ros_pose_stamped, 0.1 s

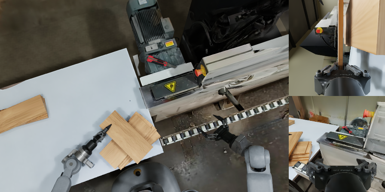R 298 -453 211, 76 33 -57, 39 -92 -1, 102. L 457 25 83, 46 -89 0, 0 0 -100, 11. Camera 249 -108 1422, 22 -8 -97, -33 -94 0
right_pose: {position: {x: 0.2982, y: -0.4532, z: 0.2109}, orientation: {x: -0.868, y: -0.174, z: -0.455, w: 0.100}}
right_gripper: {position: 0.1018}
left_pose: {position: {x: 0.4572, y: 0.0248, z: 0.0829}, orientation: {x: -0.168, y: 0.687, z: -0.687, w: 0.167}}
left_gripper: {position: 0.0113}

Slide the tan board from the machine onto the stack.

left_pose: {position: {x: 0.4393, y: 0.0388, z: 0.0763}, orientation: {x: -0.166, y: 0.685, z: -0.689, w: 0.167}}
left_gripper: {position: 0.0000}
